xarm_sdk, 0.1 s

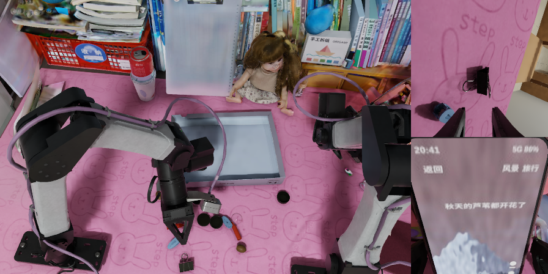R 384 -415 82, 43 -79 -43, -88 -47 0, 88. L 60 39 54, -65 -24 -72, -68 -24 69, 22. Camera -213 -49 834, 58 7 -81, 12 -99 0
right.set_servo_cartesian([384.0, -414.5, 82.4, -179.4, -64.4, -62.3])
right.set_gripper_position(839)
left.set_servo_cartesian([59.8, 38.6, 54.3, 136.4, -0.5, -70.2])
left.set_gripper_position(210)

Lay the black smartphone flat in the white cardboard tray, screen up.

right.set_servo_cartesian([383.4, -413.6, 80.3, -179.5, -64.2, -61.7])
right.set_gripper_position(849)
left.set_servo_cartesian([56.9, 39.5, 57.2, 135.5, 0.3, -70.2])
left.set_gripper_position(207)
